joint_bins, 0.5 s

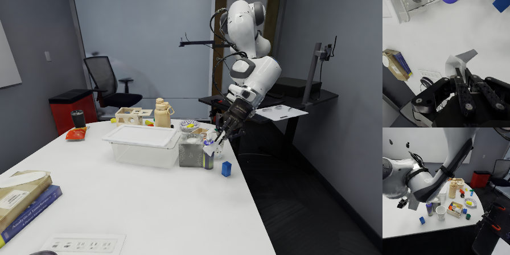R joints 22 50 19 -88 -76 137 52, 652 409 216, 58 -17 -80, -45 75 -49, 12. Camera 1132 877 554, -55 -73 -40, -80 60 0

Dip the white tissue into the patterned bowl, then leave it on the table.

134 152 121 145 120 133 138 1
